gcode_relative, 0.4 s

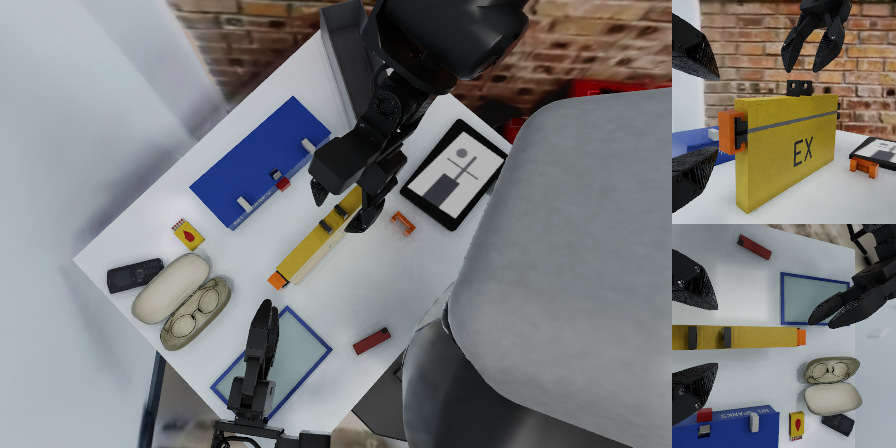R 282 0 207, 0 50 -87, 100 0 0, 54. L 260 175 148, 57 -81 -17, -12 12 -99, 66. Camera 183 100 854, 13 -14 -98, -72 -69 0

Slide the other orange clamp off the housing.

T1 G91 G1 X0.0 Y0.0 Z0.0 A0.0 B0.0 C0.0 S53.5
T2 G91 G1 X-5.3 Y3.5 Z-12.4 A-2.6 B-3.5 C4.9 S67.8
